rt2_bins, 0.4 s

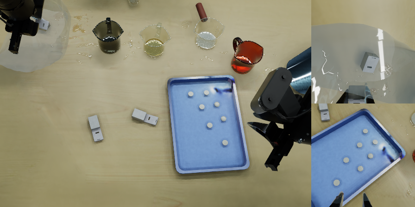R 236 -196 96, 39 57 -73, 82 -57 -1, 20. L 464 234 62, 28 -6 -96, 94 -17 29, 18. Camera 2 12 711, 40 -4 -92, 0 -100 4

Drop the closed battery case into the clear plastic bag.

0 128 128 128 128 128 128 197 128 128 128 128 129 128 246
